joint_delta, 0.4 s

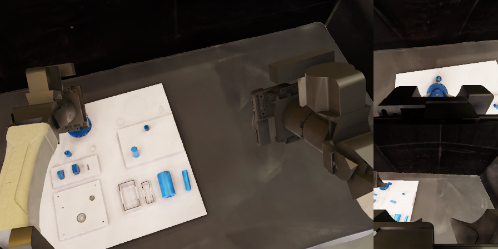R joints 0 72 71 -41 0 0, 339 -252 223, 75 0 -66, -1 -100 0, 74. L joints -11 136 120 -38 -2 -2, 557 144 52, 57 -8 -82, -14 -99 -1, 30. Camera 139 -5 766, 41 -14 -90, -33 -94 0

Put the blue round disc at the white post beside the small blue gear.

L501514478524502499470
